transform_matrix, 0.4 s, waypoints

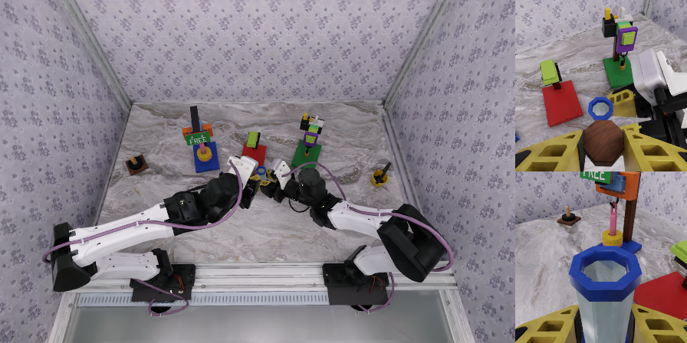R 271 -12 164, 52 81 -25, 84 -54 0, 27. L 221 20 265, 76 -48 -44, -53 -85 0, 24. Camera -169 -1 957, 50 0 -86, 0 -100 -1
right matrix: 0.132 0.841 0.525 0.271 0.209 -0.541 0.814 -0.012 0.969 0.002 -0.247 0.164; gripper: 0.027
left matrix: 0.376 -0.533 0.758 0.221 -0.233 -0.846 -0.479 0.020 0.897 0.003 -0.442 0.265; gripper: 0.024

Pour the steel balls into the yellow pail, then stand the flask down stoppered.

right matrix: 0.137 0.840 0.526 0.271 0.212 -0.543 0.812 -0.013 0.968 0.000 -0.252 0.163; gripper: 0.014
left matrix: 0.382 -0.540 0.750 0.246 -0.235 -0.842 -0.487 0.006 0.894 0.010 -0.448 0.257; gripper: 0.013
